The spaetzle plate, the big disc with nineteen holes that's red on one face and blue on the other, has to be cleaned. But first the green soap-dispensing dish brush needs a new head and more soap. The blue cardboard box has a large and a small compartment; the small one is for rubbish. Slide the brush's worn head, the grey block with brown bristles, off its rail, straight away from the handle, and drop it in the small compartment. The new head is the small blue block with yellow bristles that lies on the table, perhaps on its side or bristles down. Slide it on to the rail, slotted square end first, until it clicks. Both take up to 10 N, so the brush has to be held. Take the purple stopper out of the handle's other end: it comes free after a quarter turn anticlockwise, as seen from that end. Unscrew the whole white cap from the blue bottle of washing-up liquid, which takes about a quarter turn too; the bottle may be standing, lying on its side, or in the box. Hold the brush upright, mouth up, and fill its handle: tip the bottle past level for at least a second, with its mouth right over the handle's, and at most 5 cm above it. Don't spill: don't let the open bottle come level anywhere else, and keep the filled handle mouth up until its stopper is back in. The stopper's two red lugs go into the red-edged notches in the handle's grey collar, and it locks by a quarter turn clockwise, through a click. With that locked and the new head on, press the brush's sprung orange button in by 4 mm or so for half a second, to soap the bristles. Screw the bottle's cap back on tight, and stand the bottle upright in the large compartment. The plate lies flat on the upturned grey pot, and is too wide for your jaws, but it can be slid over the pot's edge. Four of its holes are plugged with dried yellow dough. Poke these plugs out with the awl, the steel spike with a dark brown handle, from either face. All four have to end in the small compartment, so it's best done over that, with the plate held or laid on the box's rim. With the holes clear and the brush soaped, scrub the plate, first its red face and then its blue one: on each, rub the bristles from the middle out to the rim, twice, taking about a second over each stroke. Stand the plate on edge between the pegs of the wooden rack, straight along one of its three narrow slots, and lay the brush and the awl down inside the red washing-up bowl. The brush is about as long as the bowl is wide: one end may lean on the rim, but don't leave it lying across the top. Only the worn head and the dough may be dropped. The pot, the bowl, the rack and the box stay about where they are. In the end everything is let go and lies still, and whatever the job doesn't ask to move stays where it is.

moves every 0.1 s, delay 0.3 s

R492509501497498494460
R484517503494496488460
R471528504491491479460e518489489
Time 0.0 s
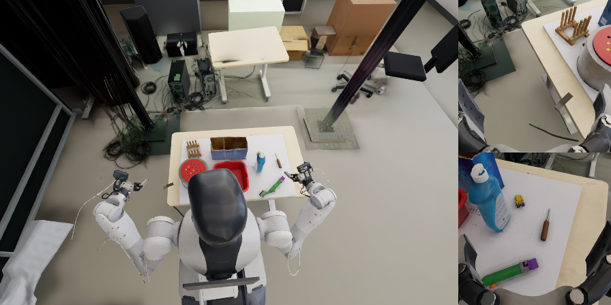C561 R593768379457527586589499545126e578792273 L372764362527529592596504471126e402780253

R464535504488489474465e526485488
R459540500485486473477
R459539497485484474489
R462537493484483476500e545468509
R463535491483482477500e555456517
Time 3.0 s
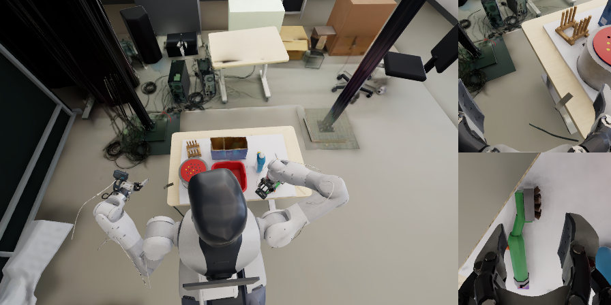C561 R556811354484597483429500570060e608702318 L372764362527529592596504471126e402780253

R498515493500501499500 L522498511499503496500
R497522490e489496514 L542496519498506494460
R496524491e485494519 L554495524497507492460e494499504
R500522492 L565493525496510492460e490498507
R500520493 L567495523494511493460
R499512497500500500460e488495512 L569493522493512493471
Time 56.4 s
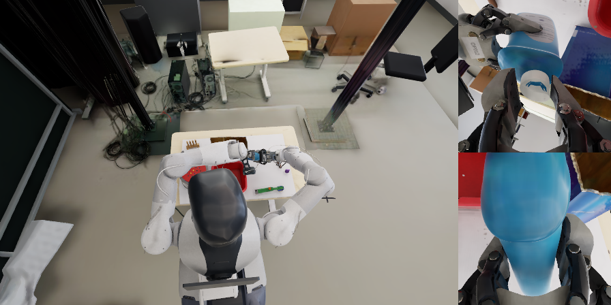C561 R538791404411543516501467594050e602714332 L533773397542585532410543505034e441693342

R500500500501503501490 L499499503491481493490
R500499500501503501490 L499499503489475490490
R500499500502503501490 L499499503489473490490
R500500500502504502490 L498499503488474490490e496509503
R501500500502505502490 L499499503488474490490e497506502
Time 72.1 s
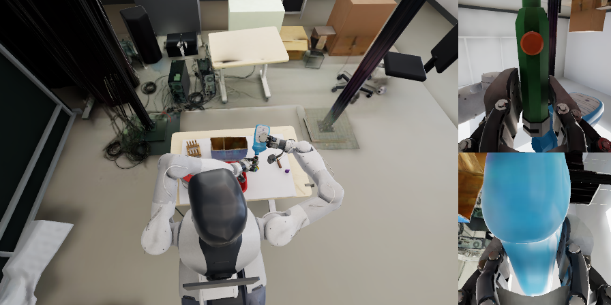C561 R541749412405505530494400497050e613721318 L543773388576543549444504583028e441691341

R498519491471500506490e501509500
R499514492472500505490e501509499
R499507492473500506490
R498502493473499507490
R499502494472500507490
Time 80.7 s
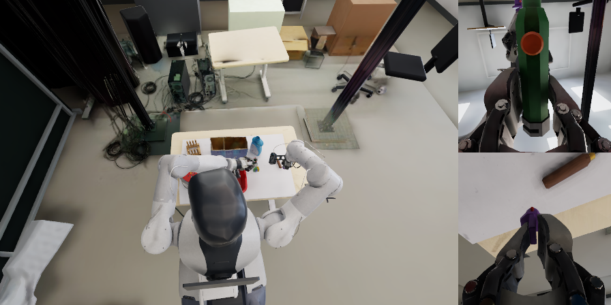C561 R589799392500600508531492595007e595688324 L543777387590537524476497597028e439698344

R462453495502523502494e485477482
R463454498501523503494e488483484
R461454498500523504494
R462452499498524503494
R460449499497526503494
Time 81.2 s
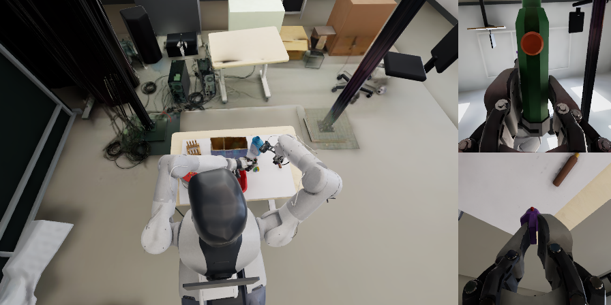C561 R571776389503599512570490570007e583672316 L543777387590537524476497597028e439698344

R456453499496524503494
R454458499496520503494e479493502
R457479499498510502494e484497506
R459497499
R476513498
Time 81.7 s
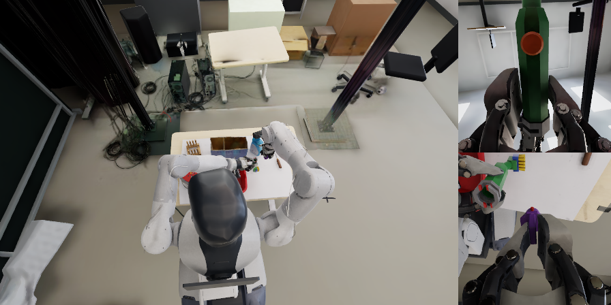C561 R551754386501600504595498532007e572666313 L543777387590537524476497597028e439698344

R490519498
R498514498
R499506498
hold
hold
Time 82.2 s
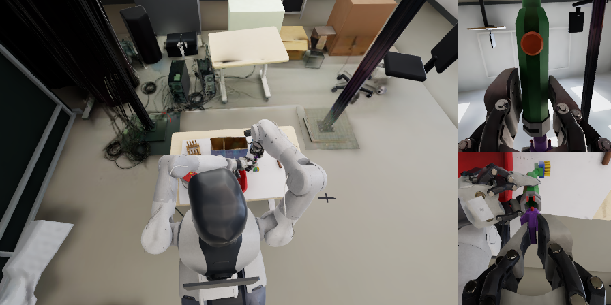C561 R538754387499600504596500527007e567665316 L543777387590537524476497597028e439698344

R500506498501501499494
R499511497501501498494
R500510496
R500509498
R500509499
R500509499
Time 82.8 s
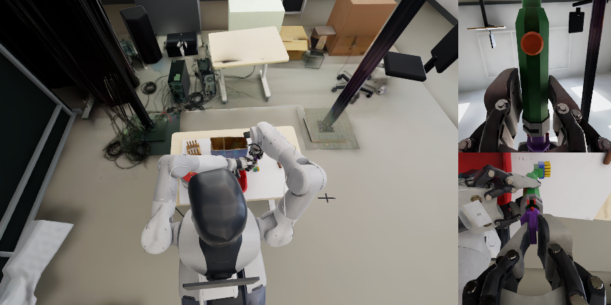C561 R538757386501600504597498526007e567665316 L543777387590537524476497597028e439698344

R500508499
R500508499
R501506500
R501506500
R500506500
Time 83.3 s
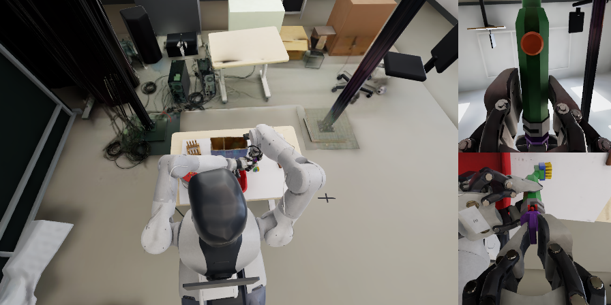C561 R538761386501600504597498526007e567666318 L543777387590537524476497597028e439698344

R500506499
R500504499
R500503499
R501502499
R501502499
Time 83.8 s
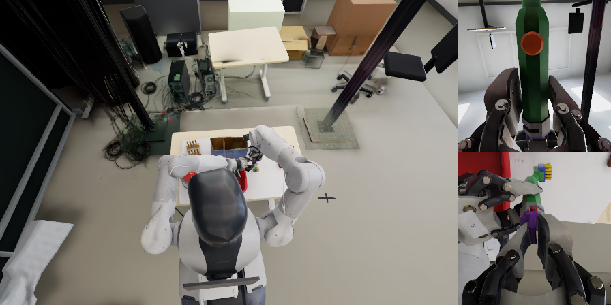C561 R538763386501600504596498526007e567667319 L543778387590537524475497597028e439698344

R501502499
R501502499
R500502499
R500502499
R501502499
R501502499
R501502499
R501502499
R501502499
R500502499500507500494 L501500501501497500490
R500501499500513500494 L500501501501493500490
R501501499499520500494 L500501500500488500490
R501501498498526501494 L499502500500485500490
R501501498499529501494 L499502500500482500490e497507502
R501502498499529500494 L498503500499481500490e498511503
R501502498498529500494e503502503 L498502500498480500490
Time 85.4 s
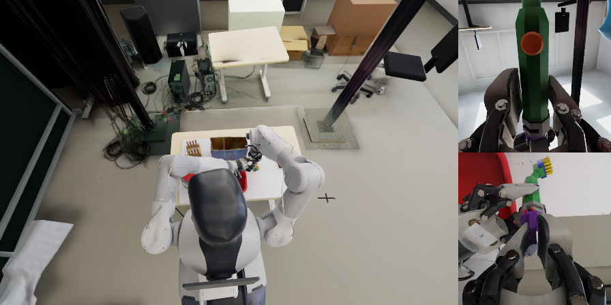C561 R538763386501600504600499503007e566666318 L543777388586536536463496593028e439698344

R501502498499529501494e501501502 L498502501499480500490
R501503498499528501494 L498503500500482500490
R502502497498527500494 L499503499500484500490
R502502497498521500494 L500502499499488500490e505517502
R502502498499514500494e475493495 L500502499499492500490
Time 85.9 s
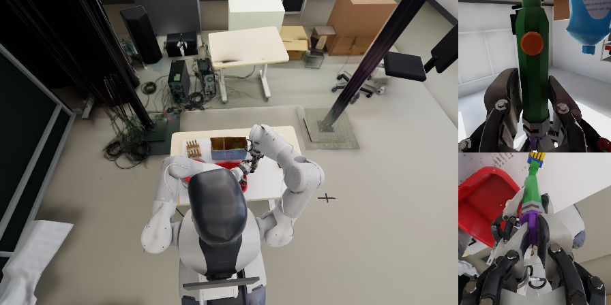C561 R537763386500600504590501455007e566666319 L542777390570535562435497576028e440702345

R502501499500507499494e477493495 L500502500499496500490
R503501499 L501501500
R502501499
R502501498 L499502500
R502502498 L499502500
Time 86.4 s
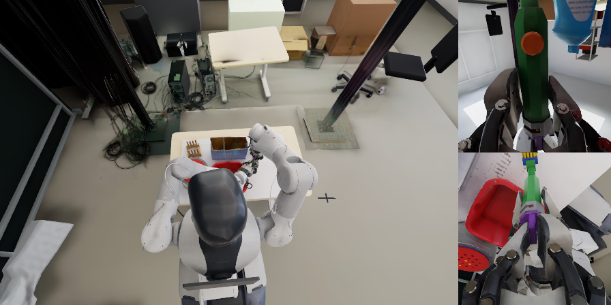C561 R537763386501600502571501429007e559664318 L542777390558535574422497562028e443709346

R501502499 L499502500
R501502499 L499502501
R501501499 L499502501
R501501498 L499502500
R501502498 L499502500
R501502498 L499502500
R501501499 L499502501
R501501499 L499502501
R501501499499500500520 L498502501
R501501498499500500520 L498502500
R500501499499500500516 L498502500
L499502499
L499503499
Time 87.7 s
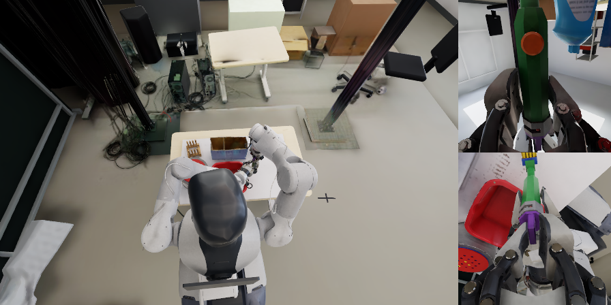C561 R538763386501600502571500429010e559664317 L542777390558535574422498562028e443709346

L499503499
L499503499
R499490500 L499503499
R499479500 L499503499
R495469499504495502500e492488478 L499503499
R491465496507489504500e492485469 L499502499
R490478490510480504500 L493500500497501494490
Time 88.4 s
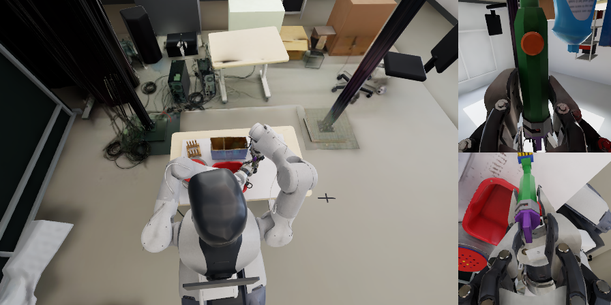C561 R538761385502600500571499429026e559664316 L542777390558535574422497562028e442709346

R487493488512474506500 L486498500493502487490e475500503
R482502484511471508532 L475499502488503479490e457505504
R481502485511471508532 L469501501485505475490
R480503486511471508521 L464504502482503473490
R480504488511470508505 L466505500480503473490
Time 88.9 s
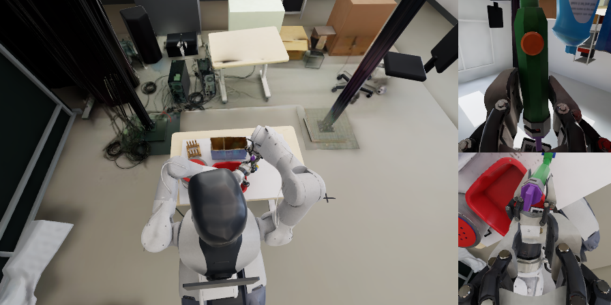C561 R534752383493599513587512452026e561660305 L540776390562533571423508563028e438709346

R480506489511470508500 L468504498478502475490
R480506490511471508500 L468503499476501478490
R479507491511471509500 L470494499472498483490
R480508492510471509500e530518512 L470485501470497487490e456497481
R481511492509472508500e528520517 L470470497470498494490e456482477
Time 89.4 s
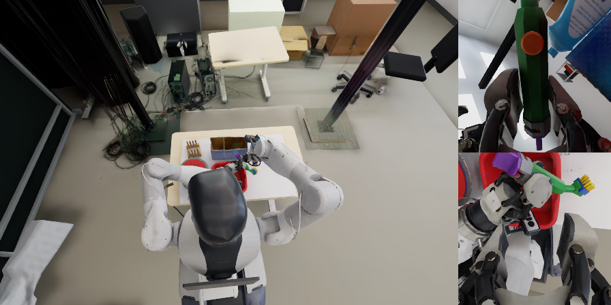C561 R523754377468592524595530513058e576663300 L523776391581520556447566554028e410716344

R479510493509473509500 L467463496469498500490
R484507494506480507500 L476461493478500501490
R489505497504487505500 L484468492486501501490
R494501500502493503500 L493485493492501501490
R498500500 L499492499
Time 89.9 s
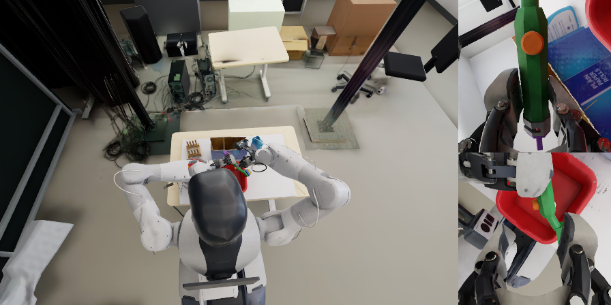C561 R514758374445582518570534562058e588670305 L506769390581540544453588506028e390711335

hold
hold
hold
R493506502
R488512504
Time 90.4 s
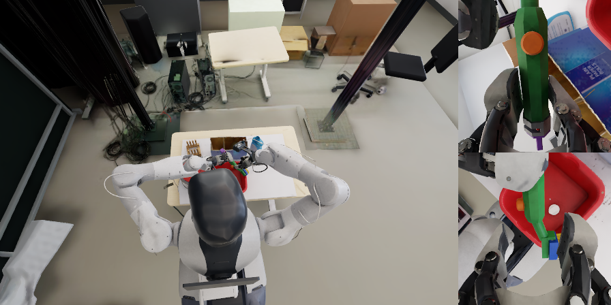C561 R512759374441579515563535569058e589672309 L503763389580545539452588498028e386706332

R486518503
R486519504
R487517503
R489515502
R493509501501500500460e499505509
R498503500500500500460e503504503
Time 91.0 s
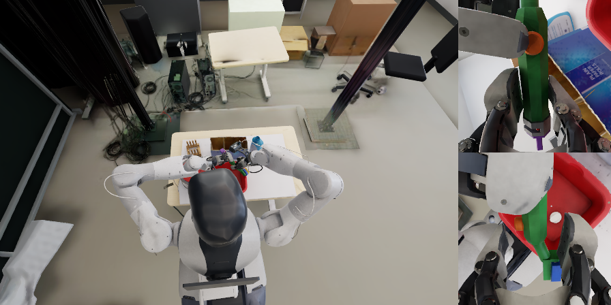C561 R506766376440579515563535569058e586673315 L503763389581545539452588498028e386706332

R499500498500499501460
R499500499500500501468
R499500499500500500468
R499500499500500500468
hold
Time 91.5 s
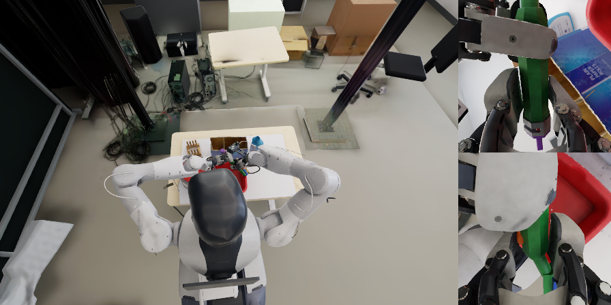C561 R504769377440579515563534570032e585675318 L503763389581545539452588498028e386706332

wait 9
R500500500499500500526
R500500500500500500526
R500500500500500500522
R502501502500500500506
R502500502
R503500503
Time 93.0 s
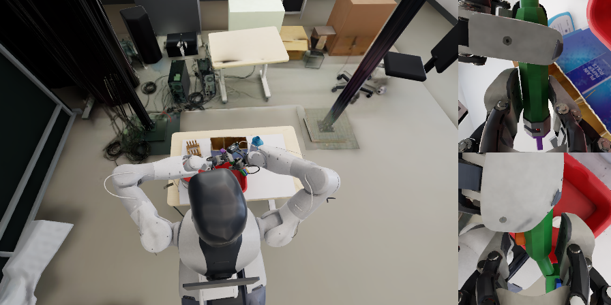C561 R503769376440579515563535570054e585675318 L503763389581544539453588498028e386706332

R503501503
R509492502
R515484500
R523474502503502500500
R530470503504502500500
R536489522511504501500
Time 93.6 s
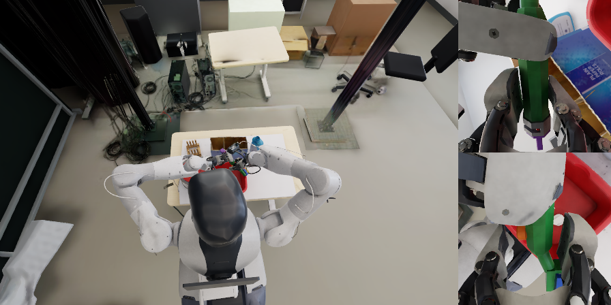C561 R505767375440579514562535570058e587675316 L503763389581544539453588498028e386706332

R539509541517506502500e529522494
R542522545517507504500e531531503 L507506494495496498490
R542524546516506505500 L514512488489491496490
R545526547515506505500 L532519479481488495490
R546525546514505505500 L544522476476484494490
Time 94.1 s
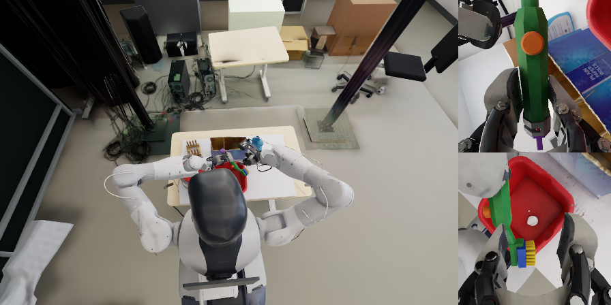C561 R520762385439573531565522573058e597679308 L503763389580545540453588496028e387707332

R547527545514503506528 L556522476475484494490
R548530544514502508528e521549513 L560522478475485494490e551542524
R546537538513501511518e518556515 L562522482475485495490e556546519
R543540534513500514500 L562524483474484495490
R534544524512499514500 L558526484474484496490
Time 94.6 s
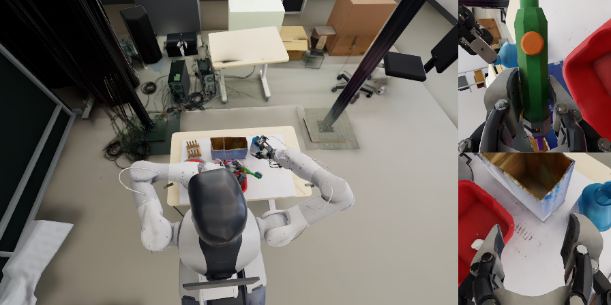C561 R538770405435556552566508575067e607693311 L518773380573553542465583456028e399715340

R527546517511499512500 L553530485473484498490
R519548510511498511500 L543534486472483500490
R515547507511497511500 L536537485472483500490e548537486
R511544503508497508500 L519543486472483501490e534538483
R509538503507498505500e479550515 L507547483471482502490
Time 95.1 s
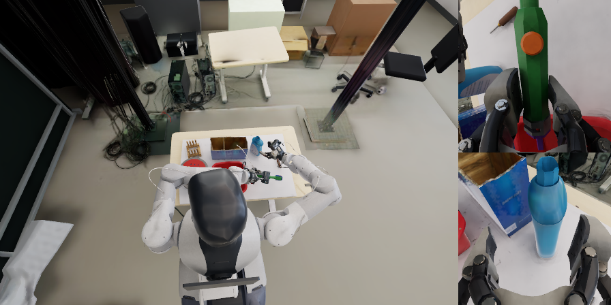C561 R555787421422519560562503579085e608720325 L549789370564570532490548413028e430735345

R506522501504499502500e490531504 L494549488477485504490
R505512500 L490549490482489503490
R504503500 L491540495490494502490
R503502500 L496530498497498501490
R503502500 L501518498
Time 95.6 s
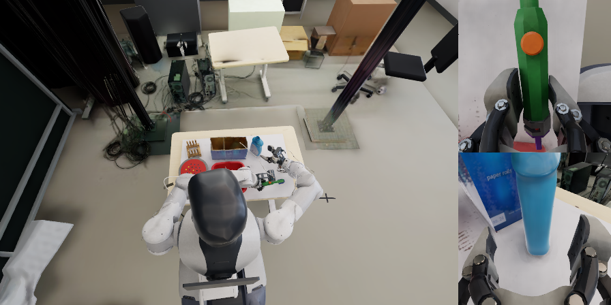C561 R557801422419501558558501581085e599740335 L554811362554583513515506401028e444750338

R503502500 L500514498
R503502500 L500507498
R503502500 L500503498
R503502500 L500502499
R502502499 L499502499
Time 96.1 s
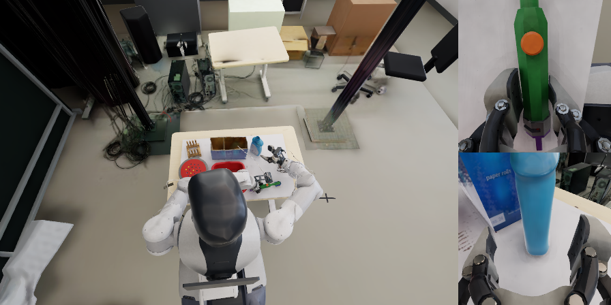C561 R558801423419500558558501581085e599741335 L552822361553584511519500402028e445755335

R501502499 L499502499
L499502499
L499502499
L499502499
L499502499
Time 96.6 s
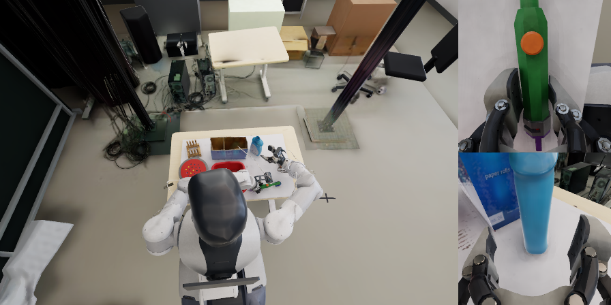C561 R558801423419501558558500581085e599741335 L553822361553584511519500402028e445755335

L499502499
L499502499
L499502499
L499502499
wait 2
L499501499500500500522
L499501499500500500522
L499501500499500500519
L501498501
L501498502
L502497502
L502497502
L497488500
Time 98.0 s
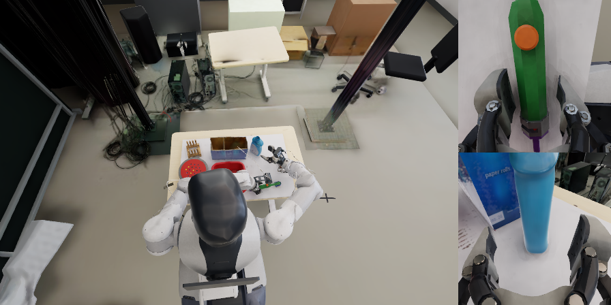C561 R558801423419501558558500581085e599741335 L552824360552585510518500402049e444755335

L491479499
L484463502501501499500
L480452504
L474443509502503499500
L469441512502505499500
L457455517502507498507e459490503
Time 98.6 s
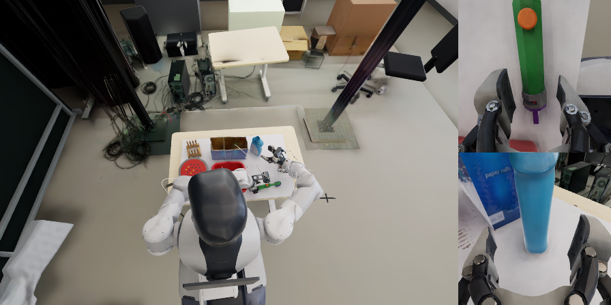C561 R558801423419501558558500581085e599741335 L546815360552585509518499402049e438753337

L449471519502508497507e452498496
L445501517501506497500
L447521514502505496500
L451535509501504498500
L455538506500502499500
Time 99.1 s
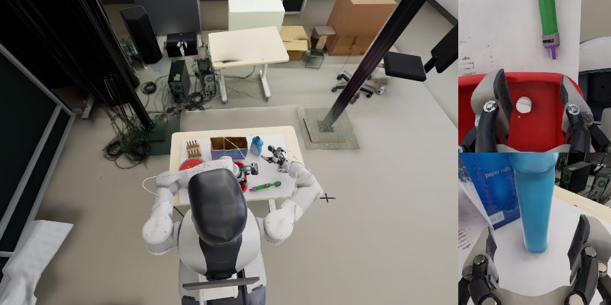C561 R558801423419501558558500581085e599741335 L528797365553585505507501400055e420748340

L469529504e481513484
L477522505499499501500e489511488
L492508503
L498500504
L501496503
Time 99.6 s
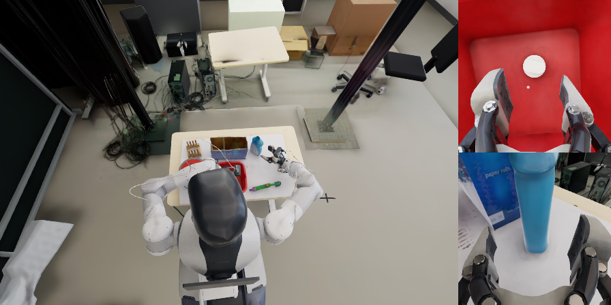C561 R558801422419501558558500581085e599741335 L504813370556583502500503400055e401752332

L501496503
L501497503
L501497503
L501497503
L501497503
L501497503
L501497502
L501498501
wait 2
